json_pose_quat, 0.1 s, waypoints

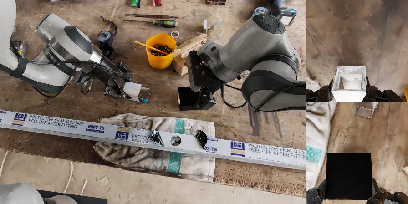R 437 -67 34, -5 35 -94, 99 16 1, 77. L 448 168 24, -8 -57 -82, 99 -14 1, 52. Camera 77 7 698, 44 9 -89, 12 -99 -5
{"right": {"position": [0.437, -0.067, 0.034], "rotation": [0.135, -0.635, -0.751, -0.119], "gripper": 0.077}, "left": {"position": [0.448, 0.168, 0.024], "rotation": [0.199, 0.721, 0.624, -0.225], "gripper": 0.052}}

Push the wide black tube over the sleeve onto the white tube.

{"right": {"position": [0.428, -0.030, 0.050], "rotation": [0.066, -0.713, -0.695, -0.064], "gripper": 0.037}, "left": {"position": [0.448, 0.168, 0.028], "rotation": [0.198, 0.720, 0.626, -0.226], "gripper": 0.012}}
